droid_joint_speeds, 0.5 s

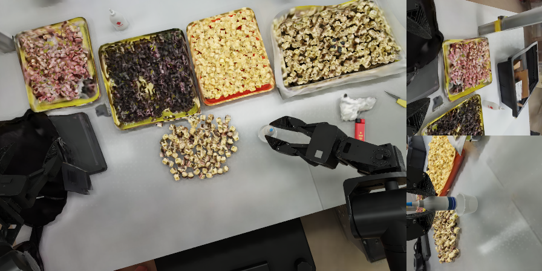R joints 24 -14 -10 -119 -162 -23 -60, 347 -204 89, 48 60 -64, -79 62 -1, 24. L joints 7 7 19 -116 -13 47 -42, 482 326 129, 78 -23 -59, -27 -96 1, 92. Camera 306 -77 861, 10 4 -99, -28 -96 -7

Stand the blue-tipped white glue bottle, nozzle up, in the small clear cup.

[-0.03, 0.00, 0.03, 0.28, -0.02, 0.23, 0.09, 0.87, 0.00, 0.00, 0.00, 0.00, 0.00, 0.00, 0.00, 0.00]
